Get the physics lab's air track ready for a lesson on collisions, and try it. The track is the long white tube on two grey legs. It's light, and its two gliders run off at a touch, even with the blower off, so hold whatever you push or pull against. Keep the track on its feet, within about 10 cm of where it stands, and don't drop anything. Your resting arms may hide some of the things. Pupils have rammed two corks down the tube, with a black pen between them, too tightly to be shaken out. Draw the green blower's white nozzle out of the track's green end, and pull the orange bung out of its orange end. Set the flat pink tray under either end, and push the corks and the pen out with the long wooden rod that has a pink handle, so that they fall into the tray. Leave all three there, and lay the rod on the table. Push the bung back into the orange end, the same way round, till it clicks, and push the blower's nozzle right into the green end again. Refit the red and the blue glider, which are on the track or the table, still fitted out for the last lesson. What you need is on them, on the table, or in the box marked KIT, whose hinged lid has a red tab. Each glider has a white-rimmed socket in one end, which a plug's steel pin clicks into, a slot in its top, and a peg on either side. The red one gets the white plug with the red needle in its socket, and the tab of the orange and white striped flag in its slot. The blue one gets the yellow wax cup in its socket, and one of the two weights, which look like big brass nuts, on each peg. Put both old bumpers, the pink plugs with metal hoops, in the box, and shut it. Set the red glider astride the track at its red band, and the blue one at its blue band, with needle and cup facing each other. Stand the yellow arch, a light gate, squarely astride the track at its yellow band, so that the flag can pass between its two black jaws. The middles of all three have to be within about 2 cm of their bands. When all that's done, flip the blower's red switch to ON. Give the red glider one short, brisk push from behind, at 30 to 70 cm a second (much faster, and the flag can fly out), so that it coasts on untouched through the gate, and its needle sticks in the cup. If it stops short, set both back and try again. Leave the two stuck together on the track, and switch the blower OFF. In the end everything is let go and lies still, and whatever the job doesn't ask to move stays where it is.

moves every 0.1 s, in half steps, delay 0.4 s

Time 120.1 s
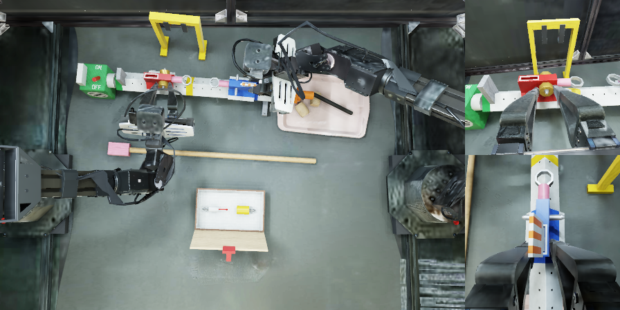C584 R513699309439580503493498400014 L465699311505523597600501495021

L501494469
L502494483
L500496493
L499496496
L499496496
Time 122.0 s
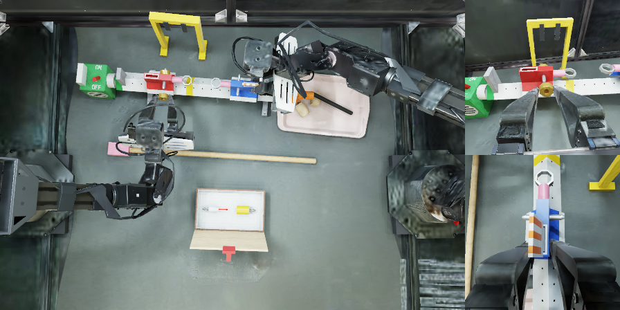C584 R513695308442581500495497400014 L466698304506523597600500494021

R498500451506402488490
R501500449510400490490
R501502446511398491490
R502502450512400493490 L547498469499530508490
R506502452514400495490 L592496436497558515490
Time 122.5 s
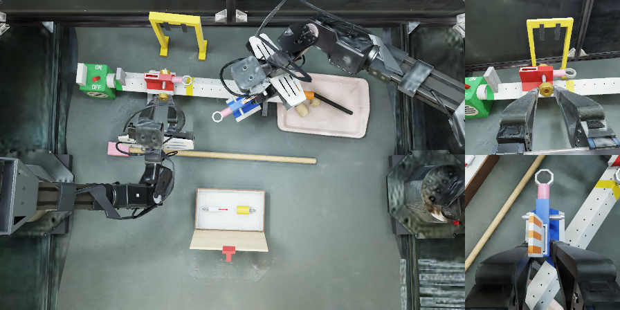C584 R513691300456585472550498413014 L466698304506523597600500494021

R507500457516400498490 L619496409498578524490
R510502457517400499490 L620496400501580527490
R510502460518400504490 L614494395506580528490
R512502460518400504490 L608494391511580527490
R508498474512436503490 L600494390515578526490
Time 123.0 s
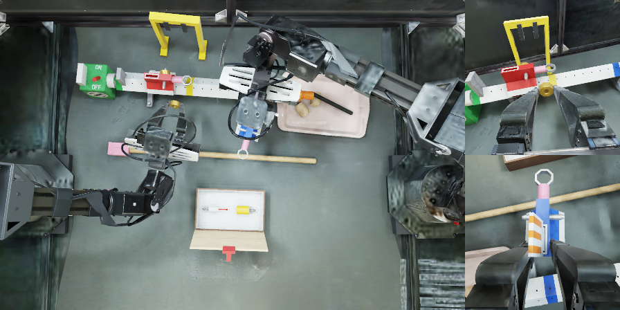C584 R515694289494590458598498482014 L475698298524525594596506473021

R503494488506474501490 L594494395518576527490
R503492498503494500490 L585496443512550516490
R504490502 L583496487504522505490
R503490500 L556498510
R502490499 L526502518
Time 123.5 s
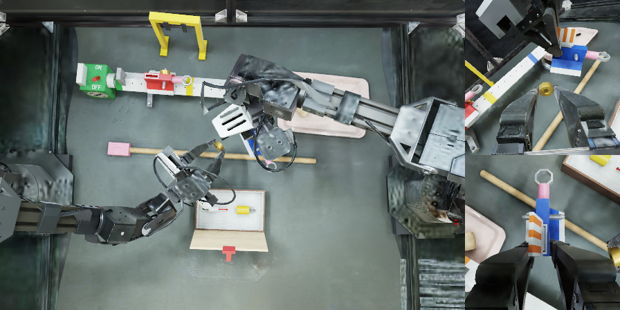C584 R516696282516594471588499547014 L499698275569531566559528425021

R500490500 L511500511
R502490499 L509500508
R500492500 L507500510
R498494501 L506500508
L505500509
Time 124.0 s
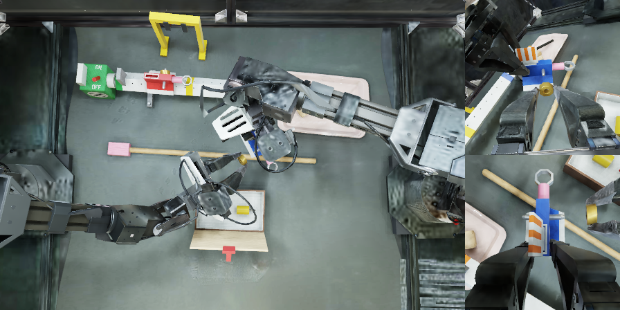C584 R517696282517595472588498548014 L510698269577533555545533417021

L502500506
hold
hold
hold
hold
